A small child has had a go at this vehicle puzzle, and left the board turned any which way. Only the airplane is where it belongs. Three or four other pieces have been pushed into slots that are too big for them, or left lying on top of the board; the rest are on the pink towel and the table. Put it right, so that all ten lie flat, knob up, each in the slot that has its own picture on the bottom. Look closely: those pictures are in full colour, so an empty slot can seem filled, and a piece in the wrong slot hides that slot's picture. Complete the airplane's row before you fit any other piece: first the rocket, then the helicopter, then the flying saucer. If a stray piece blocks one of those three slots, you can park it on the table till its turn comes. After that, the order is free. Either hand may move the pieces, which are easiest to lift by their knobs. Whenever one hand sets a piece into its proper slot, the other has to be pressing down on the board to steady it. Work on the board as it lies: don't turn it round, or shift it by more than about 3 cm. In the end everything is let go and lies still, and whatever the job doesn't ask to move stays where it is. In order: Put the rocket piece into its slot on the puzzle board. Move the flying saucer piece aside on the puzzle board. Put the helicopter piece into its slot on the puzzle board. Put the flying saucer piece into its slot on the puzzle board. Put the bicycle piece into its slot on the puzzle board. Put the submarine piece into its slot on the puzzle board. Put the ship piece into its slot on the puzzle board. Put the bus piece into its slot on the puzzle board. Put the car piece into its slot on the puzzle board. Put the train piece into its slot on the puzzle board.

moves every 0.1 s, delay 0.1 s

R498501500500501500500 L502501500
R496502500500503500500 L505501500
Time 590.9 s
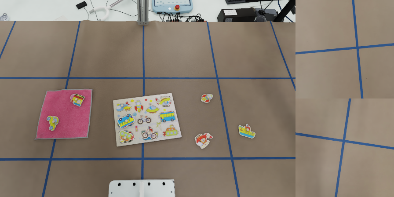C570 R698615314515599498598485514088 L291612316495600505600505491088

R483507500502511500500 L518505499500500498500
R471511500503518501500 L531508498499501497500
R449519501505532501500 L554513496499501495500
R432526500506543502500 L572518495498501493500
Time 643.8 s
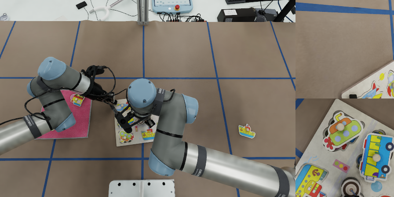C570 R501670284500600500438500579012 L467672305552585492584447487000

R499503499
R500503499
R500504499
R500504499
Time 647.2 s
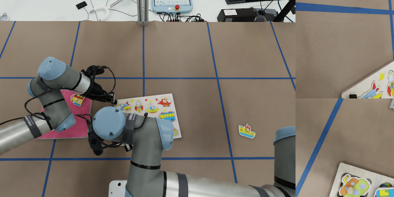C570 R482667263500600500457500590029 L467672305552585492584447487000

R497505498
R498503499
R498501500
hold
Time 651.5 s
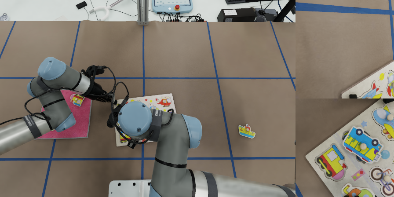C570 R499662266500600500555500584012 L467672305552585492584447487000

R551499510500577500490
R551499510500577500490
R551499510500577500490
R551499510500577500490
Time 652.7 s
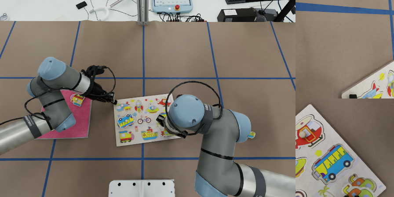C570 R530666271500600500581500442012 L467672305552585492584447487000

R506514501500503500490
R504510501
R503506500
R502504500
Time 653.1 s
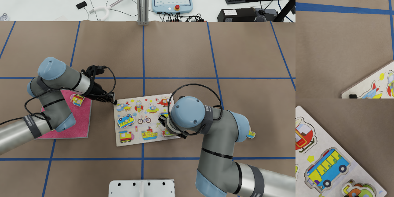C570 R531669271500600500580500440012 L467672305552585492584447487000

R501502500
hold
hold
hold
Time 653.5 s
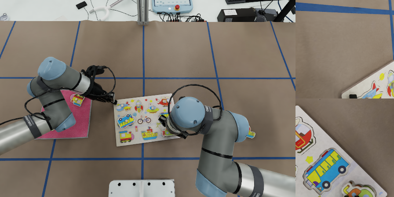C570 R531670271500600500580500440012 L467672305552585492584447487000

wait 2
R502500499
R505501498
R504501498
R503501498
R501501499
R500501499
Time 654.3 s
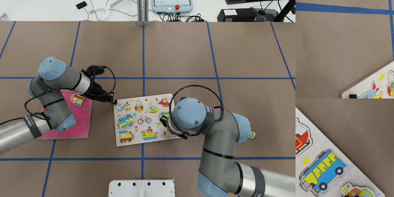C570 R532670271500600500580500440012 L467672305552585492584447487000

R500502499
R500502500
R500503500
R500503500
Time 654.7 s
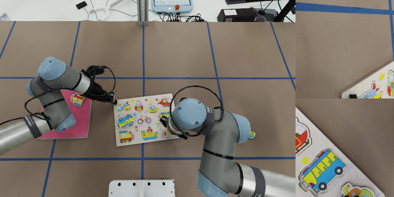C570 R532671271500600500580500440012 L467672305552585492584447487000

R500503500
R500504500
R500503500
R500503500
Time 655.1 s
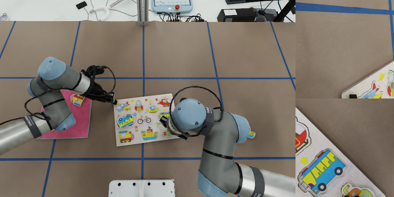C570 R532672271500600500580500440012 L467672305552585492584447487000

R500502500500500500517
R500501500500500500517
R500501500500500500517
R500500500500500500517
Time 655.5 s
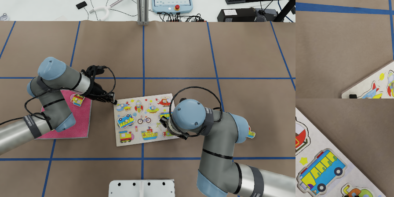C570 R532672271500600500580500440013 L467672305552585492584447487000

R500500500500500500514
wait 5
R500498500
R500497500
R500489500
R500482500
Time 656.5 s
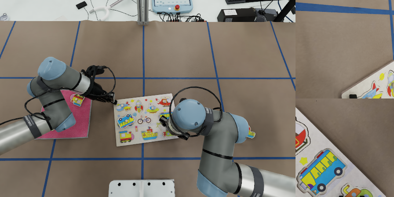C570 R532672271500600500580500440029 L467672305552585492584447487000

R508476501500503500500
R515472501500506500500
R536476501500514500500
R553481501500522500500
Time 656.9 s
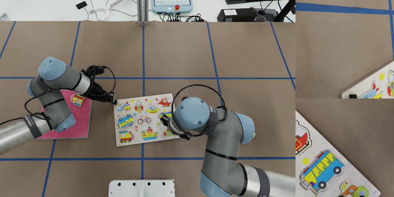C570 R535666271500600500578500437029 L467672305552585492584447487000

R575487500500530500500
R591492500500537500500
R602495500500541500500
R609496500500544500500
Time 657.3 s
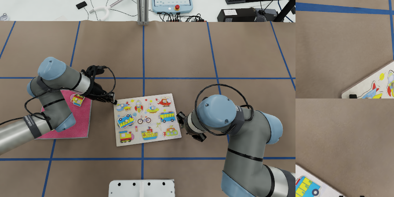C570 R553664271500600500559500420029 L467672305552585492584447487000

R612497499500545500500
R614497499500546501500
R615498499500546501500
R615498499500547501500
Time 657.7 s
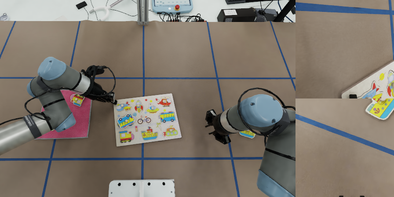C570 R580664271500600500525500403029 L467672305552585492584447487000

R611499499500545500500
R607500499500543500500
R590504499500536500500
R576508499500530500500
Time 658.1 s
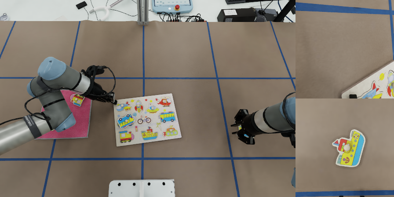C570 R606664271500600500489500401029 L467672305552585492584447487000

R554511499500521500500
R537513499500513500500
R522513499500507500500
R513513500500504500500
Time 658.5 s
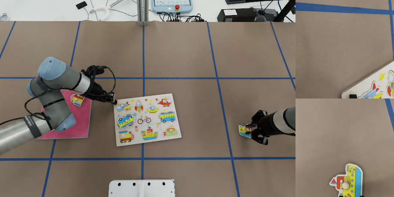C570 R618666270500600500473500404029 L467672305552585492584447487000

R507510500
R504507500
R502504500
R501502500
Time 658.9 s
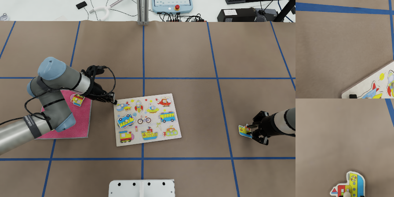C570 R621669270500600500471500404029 L467672305552585492584447487000

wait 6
R500499501
R500499502
R502503504
R503506505
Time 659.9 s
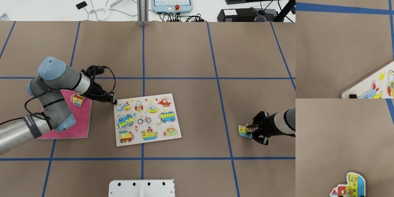C570 R621669270500600500471500404029 L467672305552585492584447487000

R503511505
R503514504
R502512503
R501510501
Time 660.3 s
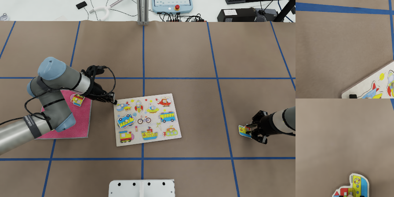C570 R622671272500600500471500404029 L467672305552585492584447487000

R500507500
R500505500
R500503500500500500471
R500502500500500500471
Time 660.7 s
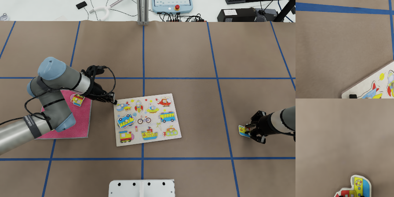C570 R622673272500600500471500404029 L467672305552585492584447487000

R500501500500500500471
hold
R501501500500500500481
R501501500500500500488
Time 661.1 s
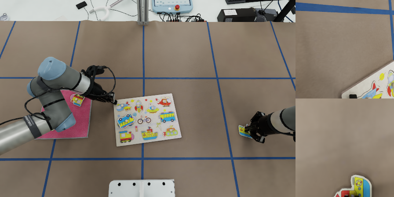C570 R622673272500600500471500404012 L467672305552585492584447487000

R501501500500500500488
R501501500500500500488
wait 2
R501498500
R501496499
R501486499
R500477500
R494468500
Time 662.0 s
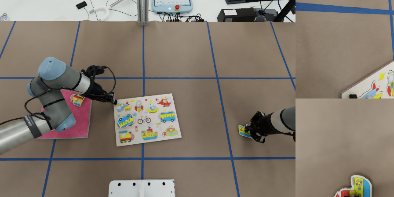C570 R621672272500600500471500404012 L467672305552585492584447487000

R487464499500499500490
R467468499500496500490
R450475498500494500490
R429483498500492500490
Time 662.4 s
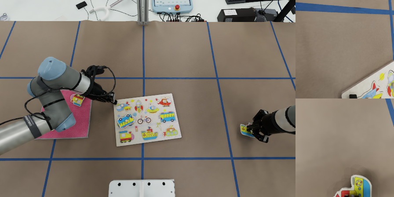C570 R617664272500600500472500404012 L467672305552585492584447487000

R412490497500490500490
R401494497500489500490
R394496496500489500490
R390497496500488500490
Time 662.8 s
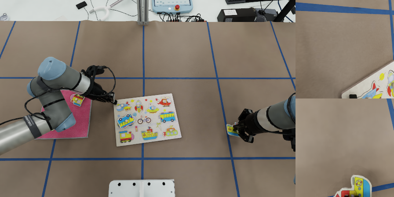C570 R595662271500600500480500402012 L467672305552585492584447487000

R389498495500488500490
R388498495500488500490
R389499495500488500490
R388499496500488500490
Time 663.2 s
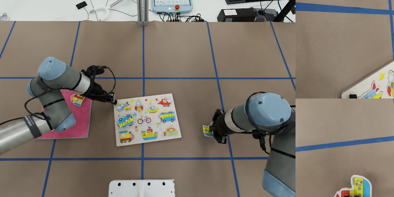C570 R568662270500600500490500400012 L467672305552585492584447487000

R388499496500488500490
R388499496500488499490
R388499496500488499490
R392500496500488499490
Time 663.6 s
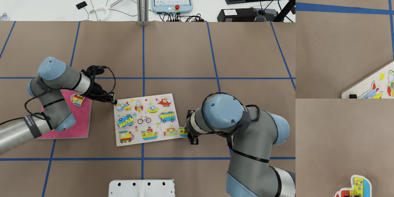C570 R541662270500600500500500400012 L467672305552585492584447487000

R396502496500489500490
R412507497500490500490
R426512497500492500490
R448516498500494500490
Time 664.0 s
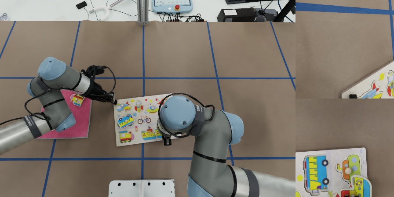C570 R520663269500600500508500400012 L467672305552585492584447487000

R464520498500496500490
R478519499
R487518499
R493514500
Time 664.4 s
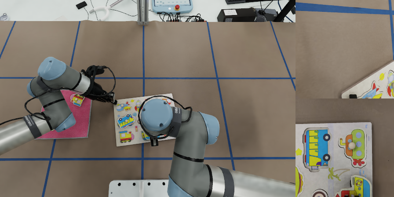C570 R510667268500600500512500401012 L467672305552585492584447487000

R496510500
R498506500
R499503500
hold
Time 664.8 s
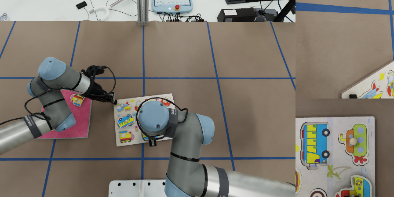C570 R509670268500600500513500401012 L467672305552585492584447487000

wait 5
R498500499
R495500498
R495501498
R497502499
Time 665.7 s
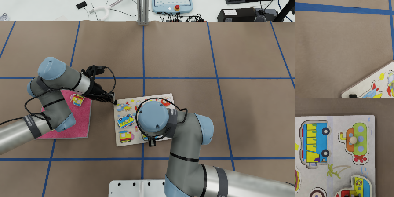C570 R508670268500600500513500401012 L467672305552585492584447487000

R498502499
R499502500
R500502500
R500502500
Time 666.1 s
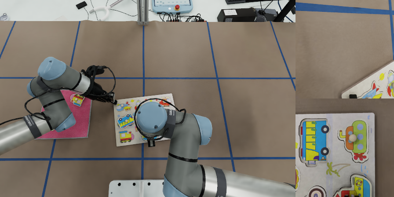C570 R507671268500600500513500401012 L467672305552585492584447487000

R500503500
R500503500
R500503500
R500504500
R500503500
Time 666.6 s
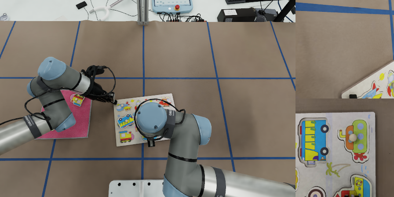C570 R507671268500600500513500401012 L467672305552585492584447487000

R500503500
R500502500500500500517
R500501500500500500517
R500500500500500500517
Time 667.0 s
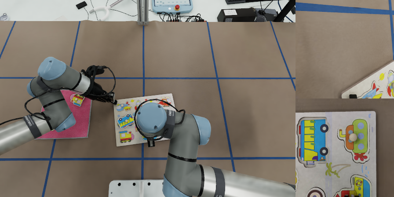C570 R507672268500600500513500401012 L467672305552585492584447487000

R500500500500500500517
R500500500500500500514
hold
hold
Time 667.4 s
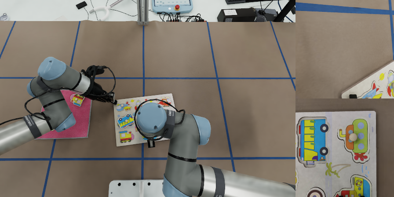C570 R507672268500600500513500401029 L467672305552585492584447487000

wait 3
R500498500
R501497500
R500489500
R500482500500501500500
R494477504500506500500
R488473508500511500500
R472476517500523500500
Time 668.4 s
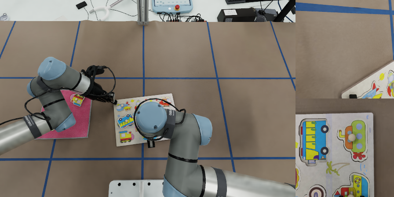C570 R506668268500600500510500401029 L467672305552585492584447487000

R458481525500533500500
R446488532500543500500
R437495537500549500500
R440501535500546500500
